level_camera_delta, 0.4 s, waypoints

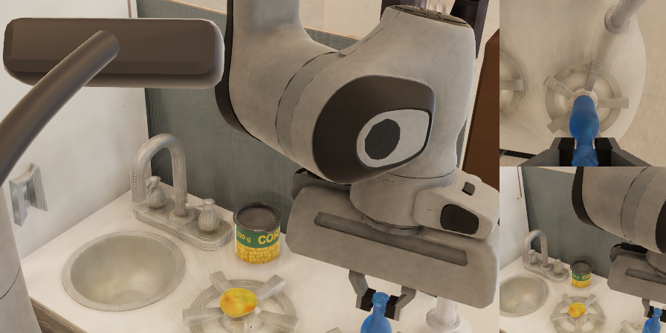R 128 470 503, -7 99 -13, 90 0 -43, 15. Camera 590, 0 53 85, 100 0 0

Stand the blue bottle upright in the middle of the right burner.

R500509501500500500496
